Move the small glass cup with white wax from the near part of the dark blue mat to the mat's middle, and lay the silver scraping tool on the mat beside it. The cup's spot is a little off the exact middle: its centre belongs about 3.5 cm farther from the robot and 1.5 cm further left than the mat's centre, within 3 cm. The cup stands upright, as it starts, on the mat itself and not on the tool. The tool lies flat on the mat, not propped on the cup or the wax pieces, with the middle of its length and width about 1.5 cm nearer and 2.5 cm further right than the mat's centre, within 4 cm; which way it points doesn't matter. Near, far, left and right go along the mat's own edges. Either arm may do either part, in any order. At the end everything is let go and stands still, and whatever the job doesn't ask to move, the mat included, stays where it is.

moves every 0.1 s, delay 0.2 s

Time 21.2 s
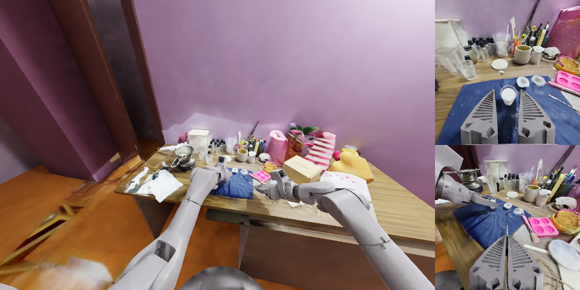C529 R554646379457564564584501555002e595606246 L512648413523561576596500471067e452604278 E500530

R488496516501476498500 L486479469e486509481
R486494519502477499500 L478479467501500500500
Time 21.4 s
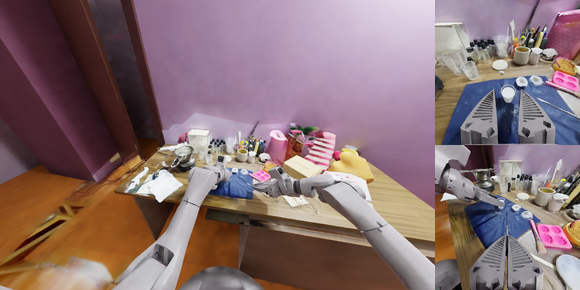C529 R550646381446564555572502569002e602602253 L512644409523561576596499471067e452605276 E500530

R479494523502477499500 L470483466503500499500
R471494526502478499500 L463489465505500499500
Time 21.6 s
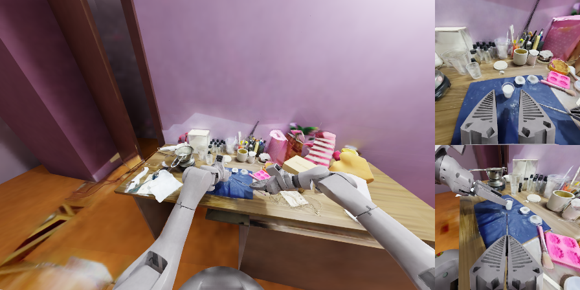C529 R546647382437564544559502581002e605597262 L509639403523560576596500471067e449607272 E500530

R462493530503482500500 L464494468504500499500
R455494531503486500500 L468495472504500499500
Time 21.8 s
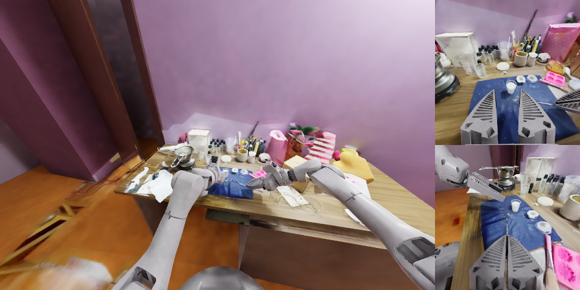C529 R541648385431565533545502590002e603594273 L503634397524557578596499471067e444609265 E500530

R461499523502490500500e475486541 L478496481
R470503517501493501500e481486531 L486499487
